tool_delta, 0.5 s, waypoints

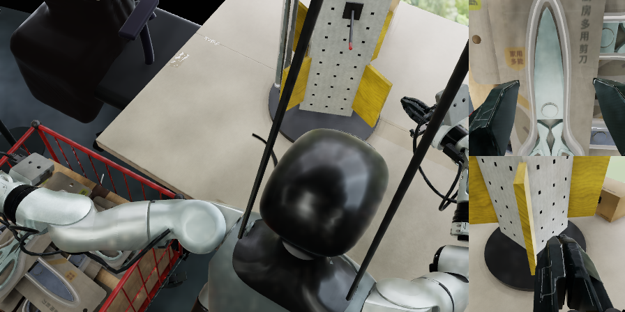R 317 701 539, -53 17 83, 85 2 53, 0. L -372 833 380, 11 98 16, 87 -2 -50, 58. Camera 870, 0 86 52, 100 0 0

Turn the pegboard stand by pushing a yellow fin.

R504477536499499500500 L493499494501498498501
